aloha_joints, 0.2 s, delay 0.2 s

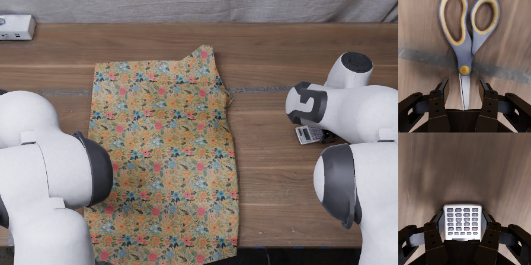R joints 4 38 -11 -110 12 147 19, 618 -323 16, 0 0 -100, -98 -20 0, 53. L joints -7 45 35 -105 -37 138 84, 570 532 29, 0 0 -100, -98 -18 0, 45. Camera 35 32 1146, 46 -1 -89, -1 -100 0
[-0.113, 0.794, 0.611, -1.830, -0.654, 2.410, 1.466, 0.53, 0.061, 0.669, -0.183, -1.912, 0.211, 2.564, 0.326, 0.63]

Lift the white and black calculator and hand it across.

[-0.131, 0.735, 0.647, -1.824, -0.617, 2.312, 1.417, 0.53, 0.061, 0.599, -0.176, -1.957, 0.213, 2.551, 0.311, 0.15]
